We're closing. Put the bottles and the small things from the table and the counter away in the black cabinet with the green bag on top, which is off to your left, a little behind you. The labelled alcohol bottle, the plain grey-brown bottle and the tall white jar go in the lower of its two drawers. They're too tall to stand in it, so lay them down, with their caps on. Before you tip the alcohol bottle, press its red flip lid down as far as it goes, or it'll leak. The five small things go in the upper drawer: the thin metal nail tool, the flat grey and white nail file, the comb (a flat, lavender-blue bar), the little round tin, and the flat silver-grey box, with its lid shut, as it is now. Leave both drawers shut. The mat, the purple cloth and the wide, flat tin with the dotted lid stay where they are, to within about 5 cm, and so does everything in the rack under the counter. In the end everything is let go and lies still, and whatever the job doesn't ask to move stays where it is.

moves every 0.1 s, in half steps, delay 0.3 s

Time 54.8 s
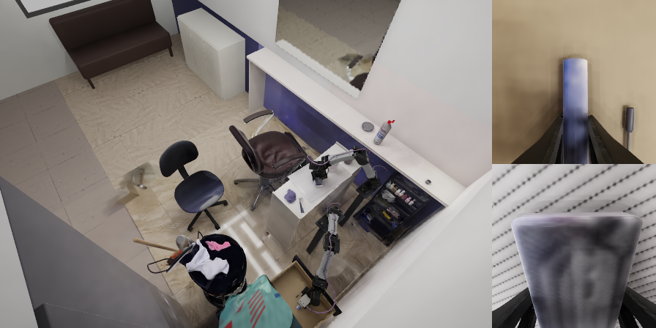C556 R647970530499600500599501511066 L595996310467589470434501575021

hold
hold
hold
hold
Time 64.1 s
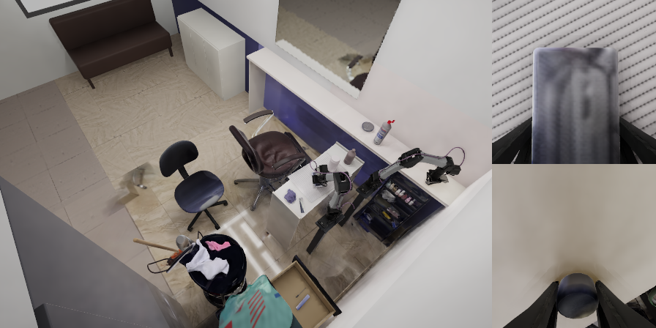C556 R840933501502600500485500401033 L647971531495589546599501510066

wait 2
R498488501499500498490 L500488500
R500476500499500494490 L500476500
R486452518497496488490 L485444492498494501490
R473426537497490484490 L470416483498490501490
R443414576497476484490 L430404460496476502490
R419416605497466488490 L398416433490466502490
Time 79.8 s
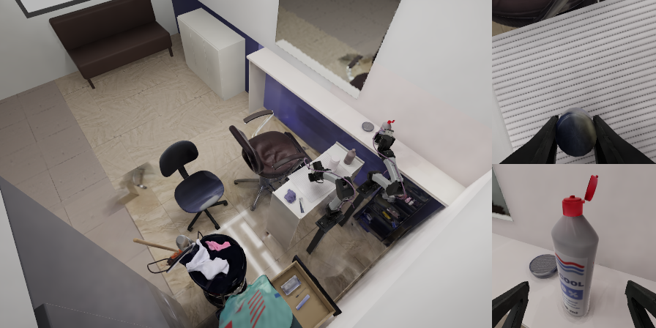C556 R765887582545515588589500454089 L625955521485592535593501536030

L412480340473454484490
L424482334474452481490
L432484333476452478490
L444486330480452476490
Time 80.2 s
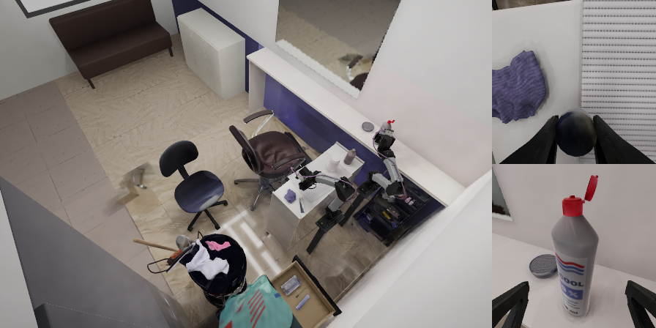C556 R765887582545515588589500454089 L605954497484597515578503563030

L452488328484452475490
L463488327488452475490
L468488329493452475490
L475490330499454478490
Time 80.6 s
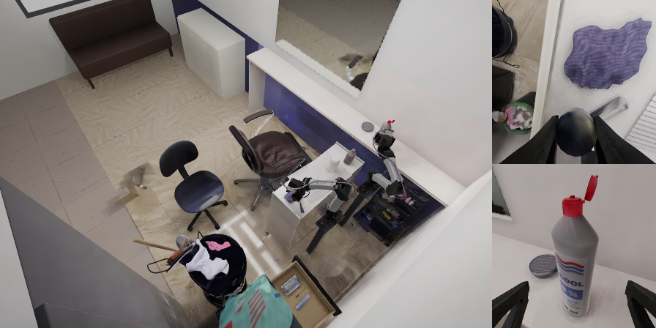C556 R765887582545515588589500454089 L592952473487599504556504582030

L480490330500454482490
L485494332502456486490
L487496336504458489490
L491500336506460493490
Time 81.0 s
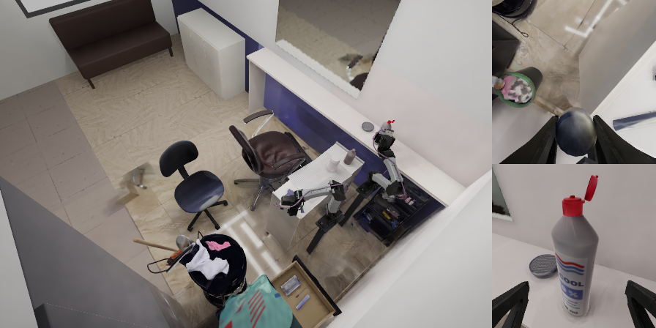C556 R765887582545515588589500454089 L581951440496600497523503597030

L494504337505460497490
L499508337505462502490
L498512342505464506490
L498516342505466511490
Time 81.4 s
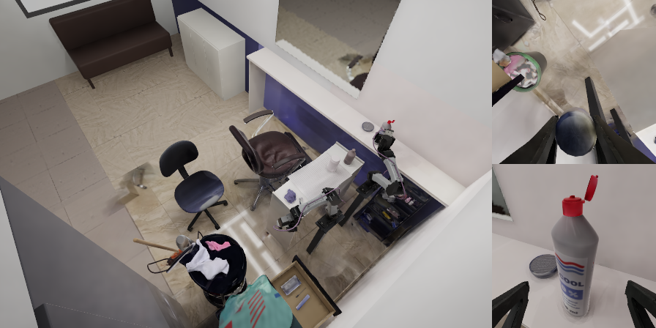C556 R765887582545515588589500454089 L577952414498600497499503600030

L498520340502468514490
L499524337500468518490
L499528337497470521490
L500532336496472524490
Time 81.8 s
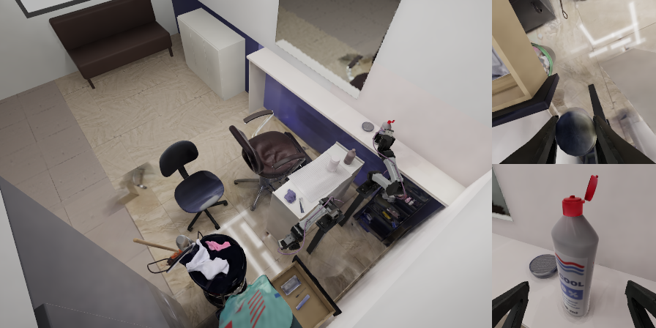C556 R765887582545515588589500454089 L577955386496600496475503597030

L500534336493472528490
L502540335489474529490
L502544335486474531490
L499554337483476534490
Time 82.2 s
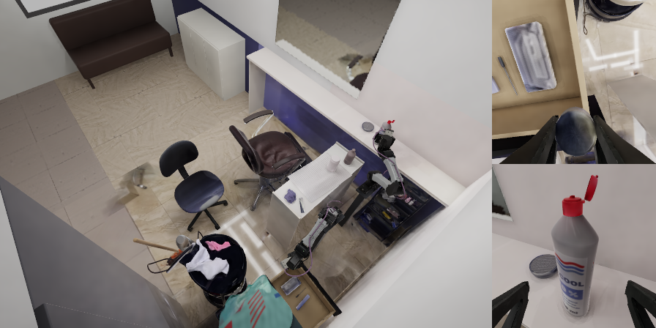C556 R765887582545515588589500454089 L578962354487599489454503589030

L495560339482476537490
L492576369483482534490
L488586395485486529490
L484584441491494522490
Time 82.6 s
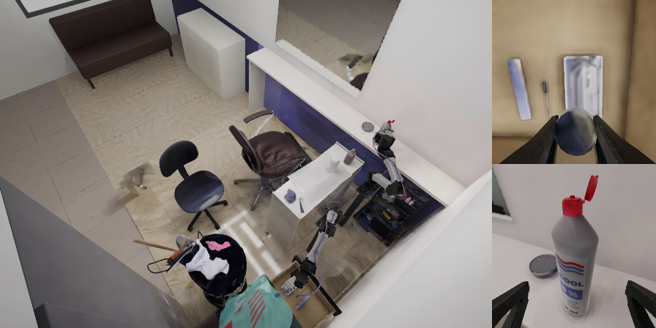C556 R765887582545515588589500454089 L580971331477595480442504582030

L480576463492498517490
L480552481495500513490
L482536484494500511490
L486522489496500511490
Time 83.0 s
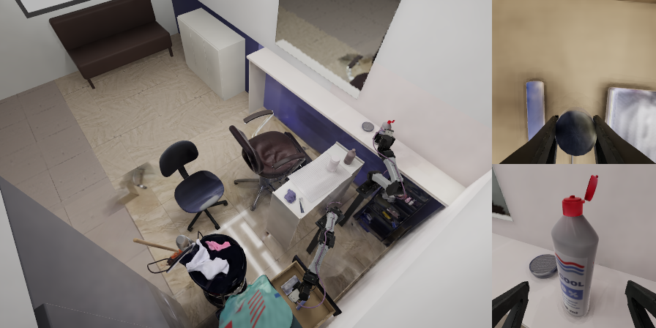C556 R765887582545515588589500454089 L581990316470591472435502576030

L488514493497502508490
L490510498501502506490
L495512503503502505490
L495512504504502505490
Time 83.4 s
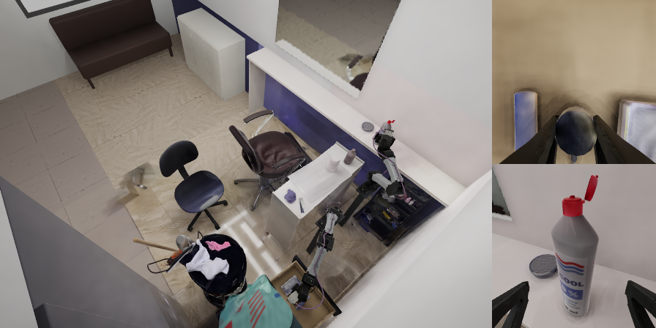C556 R765887582545515588589500454089 L580994314468589469434503575030

L495508503503502505490
L495506503503502505490
L495506503
L497506504
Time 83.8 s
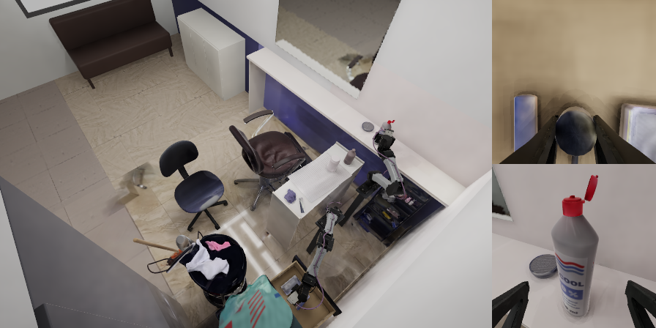C556 R765887582545515588589500454089 L580994314468589469434503576030

L497506504
hold
hold
hold
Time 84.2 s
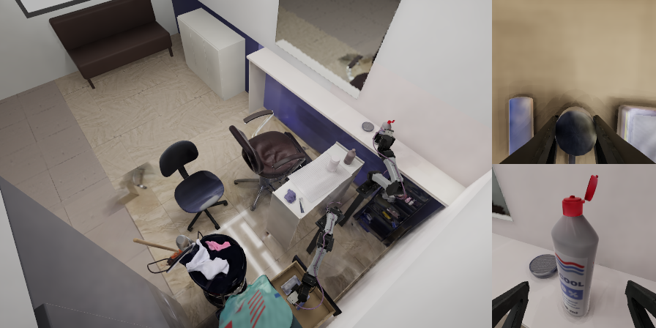C556 R765887582545515588589500454089 L579995314466589470435501576030

hold
L502496499500500500516
L501496497500500500516
L498482496500500500514
L497470493
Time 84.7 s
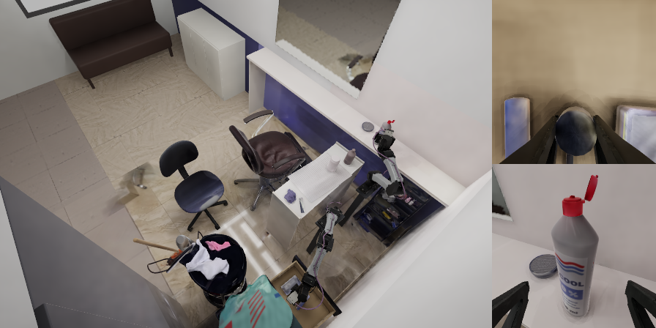C556 R765887582545515588589500454089 L578995314465589470435500576031

L500442500
L505418506501502497500
L510388544506512493500
L509348571504524489500
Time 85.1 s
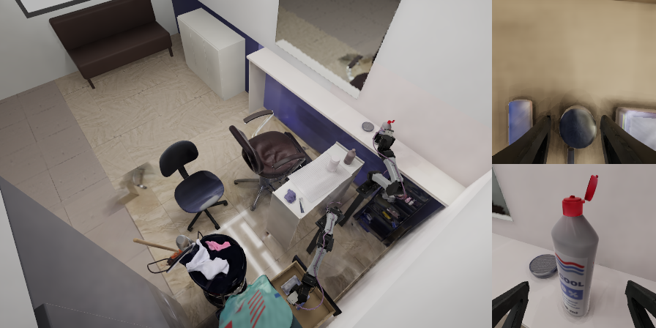C556 R765887582545515588589500454089 L578994313465588470435501576044

L504336611505544487500
L494346642504560485500
L491382674509572481508
L496412694512580479508
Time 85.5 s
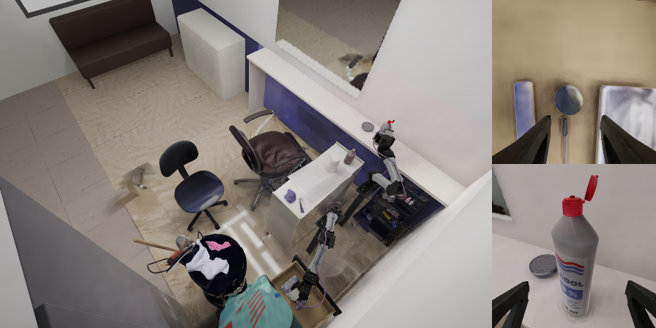C556 R765887582545515588589500454089 L580980321467591476440500580044

L503428700511582481500
L511430698510584484500
L517426695508584489500
L518424693506584495500
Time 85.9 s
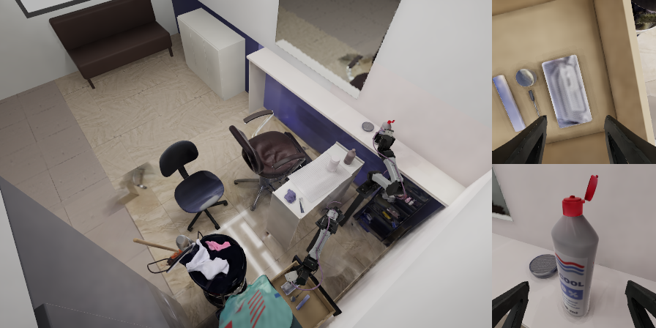C556 R765887582545515588589500454089 L578965348469595492473499596052

L524430697508584498500
L529436698509586500500
L536446699508586503500
L542454701509586505500
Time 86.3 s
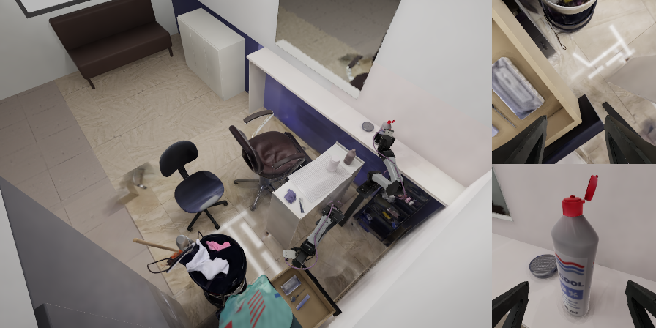C556 R765887582545515588589500454089 L578956376472596507513497599052

L551464702510586506500
L555470697511586508500
L562482694511586510500
L568492691511586510500
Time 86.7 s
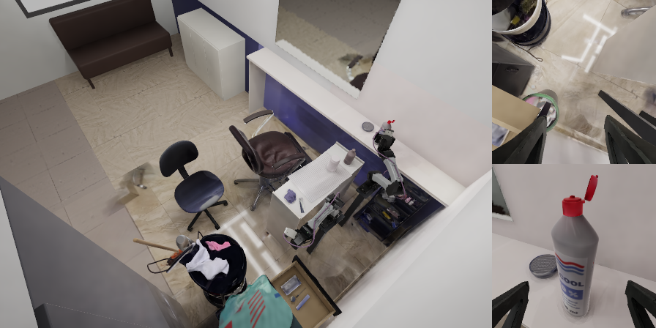C556 R765887582545515588589500454089 L581951403476595519549495587052

L579506686512586512500
L585514681513586514500
L591524665515582513500
L592528653516580515500
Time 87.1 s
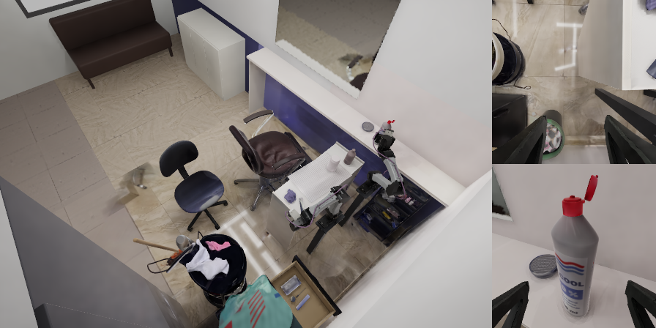C556 R765887582545515588589500454089 L590950437485593533585495552052

L578524614515562513500
L563518583512548512500
L534504544509526509500
L519498522507514506500
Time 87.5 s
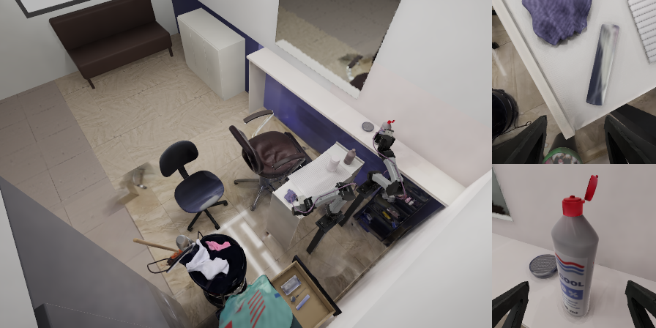C556 R765887582545515588589500454089 L603956459496591542599497516052

L511494510505506502500
L514494507504504500500
L517494508
L519494507
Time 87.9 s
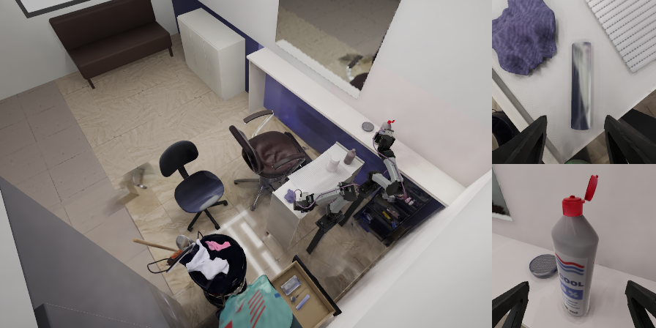C556 R765887582545515588589500454089 L607958466498589545600501502052

L519494507
L518496505
L514498502
L509500500
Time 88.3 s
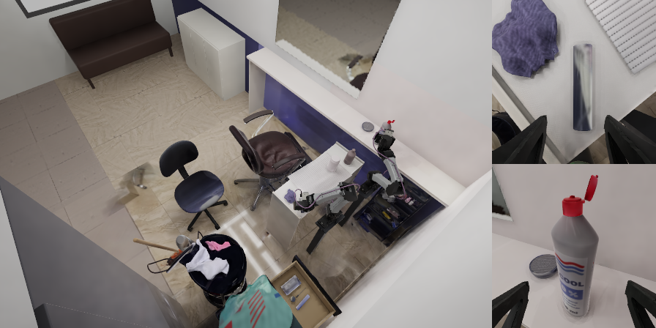C556 R765887582545515588589500454089 L607957467497589546600502501052

L504502500
hold
hold
hold
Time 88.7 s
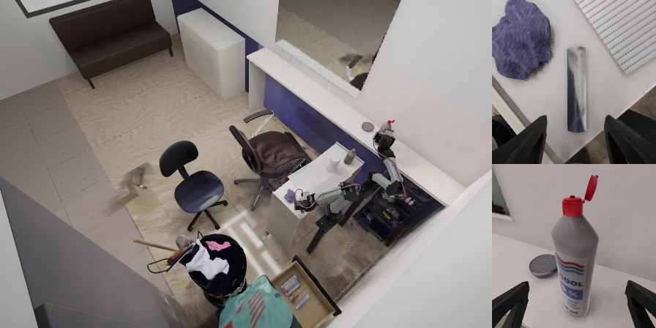C556 R765887582545515588589500454089 L609957467499589547600501500052

hold
L499508503
L499516507
L498536519
L490552527
L486562531
L479562530500492504500
L472548524500490509500
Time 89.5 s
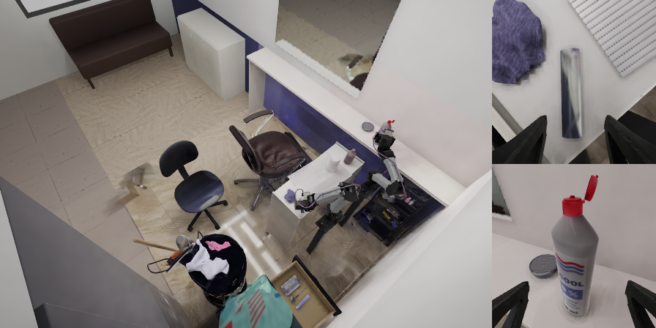C556 R765887582545515588589500454089 L611961470502589546600499498052

L469538519501490511500
L468524513501492511500
L470516507500494509500
L478510504498494505500
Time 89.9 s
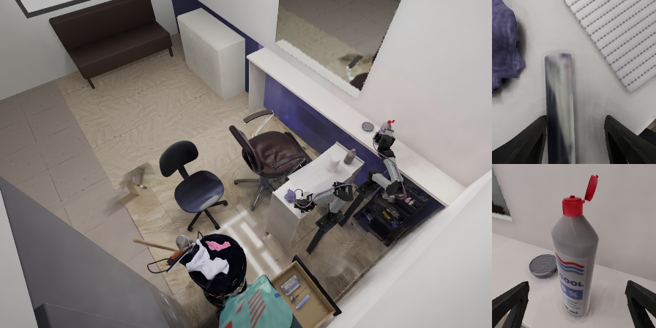C556 R765887582545515588589500454089 L613969474504588546600497498052

L483506501500496504500
L487506500
L488506499
L490506498
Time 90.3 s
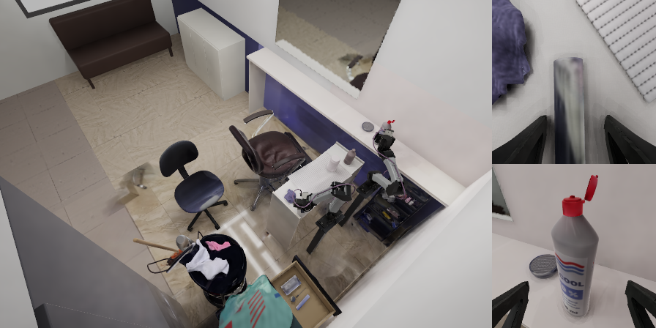C556 R765887582545515588589500454089 L610971475500588547600500499052

L492504497
L494502496
L496502497
hold
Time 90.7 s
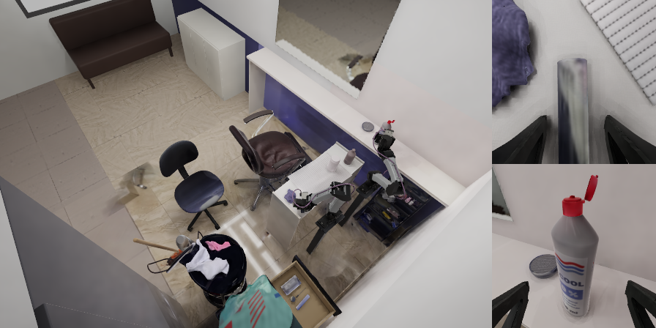C556 R765887582545515588589500454089 L610972475500588547600501500052

L499502498497498499460
L499502498497498499460
L500502496497500499467
L500502496497500499475
L500502496497500499475
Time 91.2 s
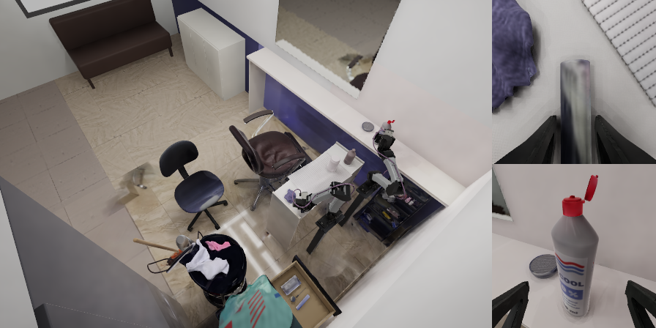C556 R765887582545515588589500454089 L609972476499588548600501501026

L501502497496500500475
hold
L500502496
L499502494
L500502496
L500502496
L500500496
L500500496
hold
L500488496
L500476496
L492440484496494497490
L485406474496486497490
L463390440495466494490
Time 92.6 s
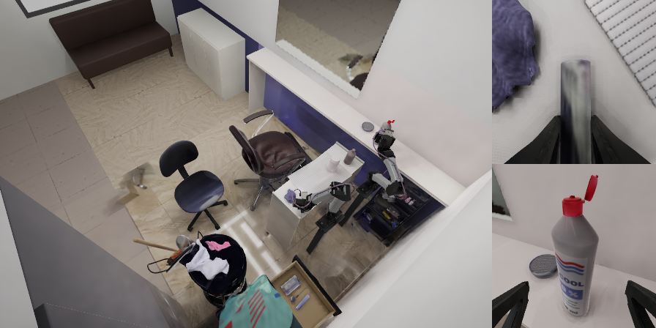C556 R765887582545515588589500454089 L609971475499589546600501501026

L455396404491448486490
L456430368489434476490
L458454354489428472490
L461478346490428474490
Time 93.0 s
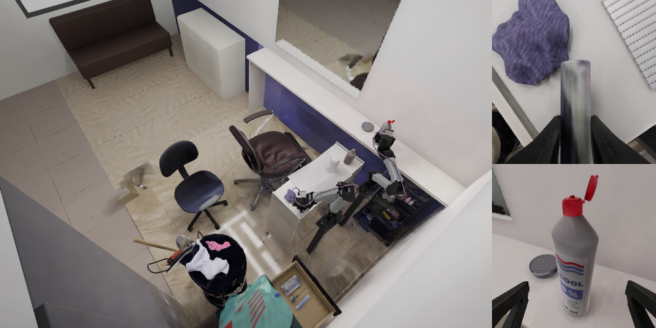C556 R765887582545515588589500454089 L600957466490591540598503517026

L457486343492428477490
L456488340491430486490
L453490339493432490490
L456494335493434494490
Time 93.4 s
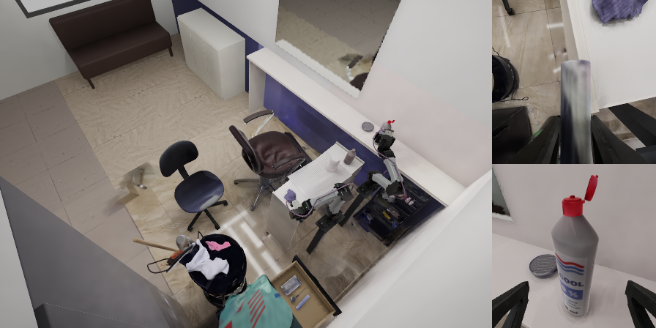C556 R765887582545515588589500454089 L592953442487595529586496552026

L455498333493436499490
L460500331495436503490
L461502328494436505490
L464504325492438511490
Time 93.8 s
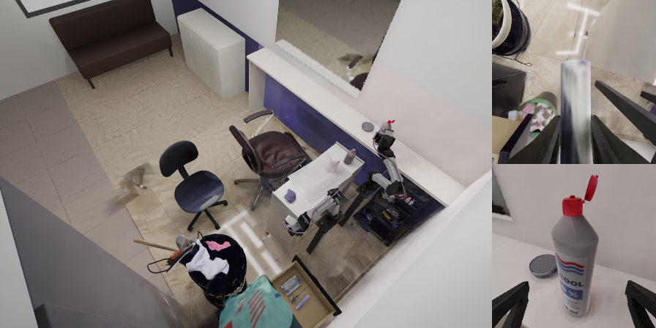C556 R765887582545515588589500454089 L584953414485597517560495580026

L465506322491438513490
L471508321492438515490
L476510317491438518490
L485516317491438519490
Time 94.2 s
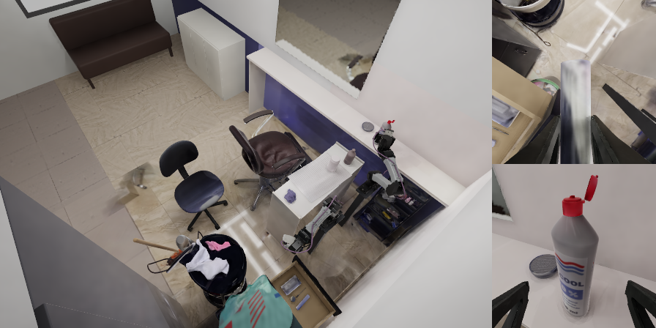C556 R765887582545515588589500454089 L580956382481598506525499597026

L494518317491438522490
L508524319491438524490
L515528321492438526490
L533534325493438528490
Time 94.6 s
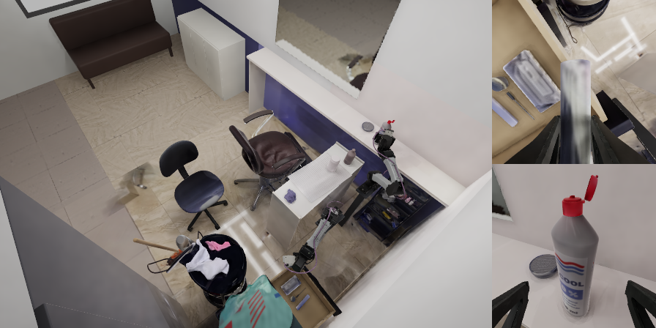C556 R765887582545515588589500454089 L579961353476597493491505600026

L541538328491438528490
L557548343493440528490
L566554349494442529490
L562566378493452528490
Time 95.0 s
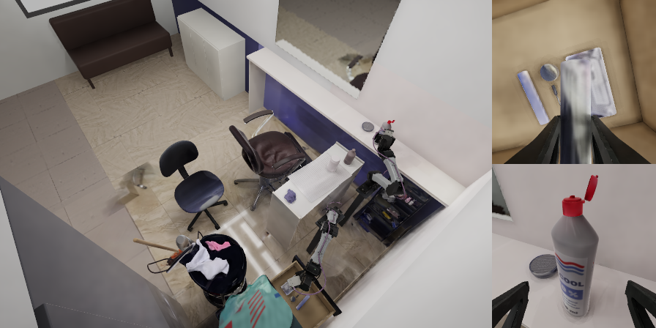C556 R765887582545515588589500454089 L586969325473594481458506591026

L553576402494460525490
L521576441494476520490
L494570459493490519490
L475548474490500516490
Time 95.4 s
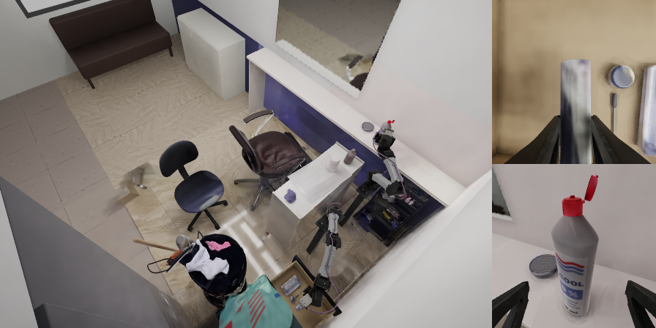C556 R765887582545515588589500454089 L599980307473592472435504576026

L469532477489504514490
L470514479489504514490
L472506482491504513490
L474502488493504512490
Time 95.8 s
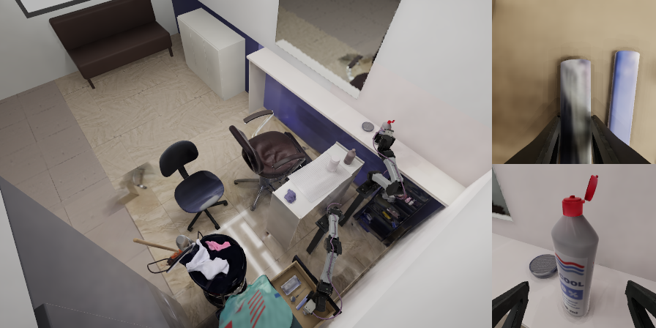C556 R765887582545515588589500454089 L604994303474592471427501569026

L476500491494506511490
L477500493496506511490
L479502497498506510490
L479502497498506510490
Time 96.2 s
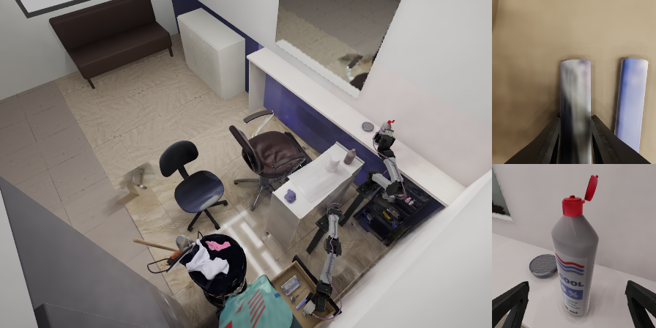C556 R765887582545515588589500454089 L603996301473591468427503568026

L480500496497506508490
L485498496496504506490
L490498498
L495498498
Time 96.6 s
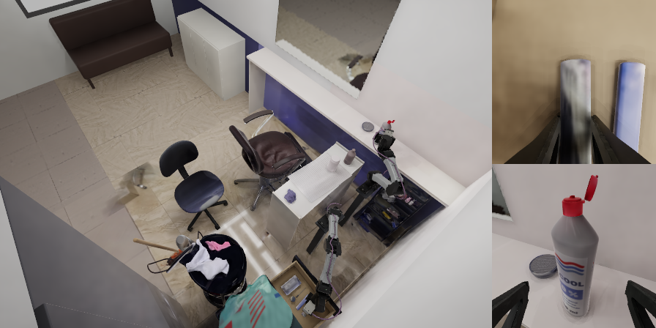C556 R765887582545515588589500454089 L602996301470590468428501569026

hold
hold
L504500500
L505500502
